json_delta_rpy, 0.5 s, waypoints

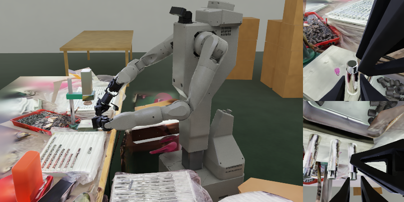R 676 -32 100, 58 6 -82, -7 100 2, 15. L 691 -23 60, 16 -96 -25, -98 -17 2, 20. Camera 950 1770 840, -31 -89 -34, -94 33 0

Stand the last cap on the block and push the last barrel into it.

{"right": {"position": {"x": -54.2, "y": -62.4, "z": 37.1}, "rotation": {"roll": 0.1, "pitch": -0.5, "yaw": -0.2}}, "left": {"position": {"x": -4.0, "y": 14.9, "z": 1.8}, "rotation": {"roll": 0.0, "pitch": 0.0, "yaw": -0.2}, "grip": 0.31}}
